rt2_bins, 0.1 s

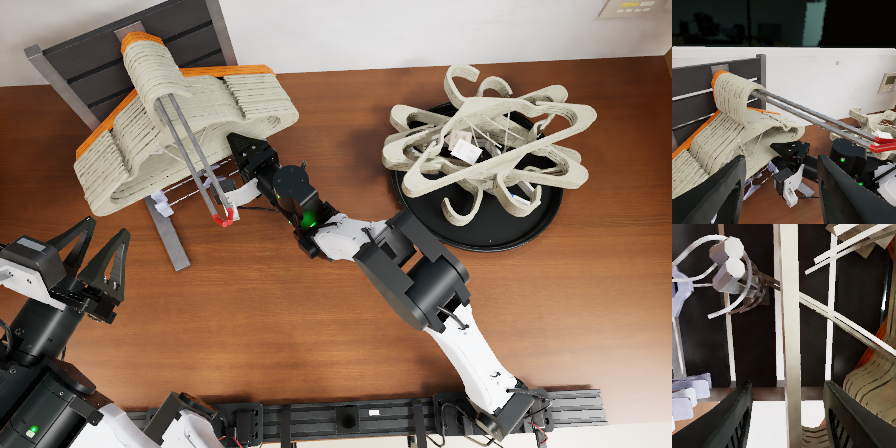R 483 185 153, 76 65 0, 2 -2 100, 45. L 223 279 395, 92 -39 -6, -39 -92 6, 46. Camera 24 13 900, 36 -1 -93, -5 -100 -1

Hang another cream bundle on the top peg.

0 128 128 128 128 128 128 132 128 128 128 128 128 128 131
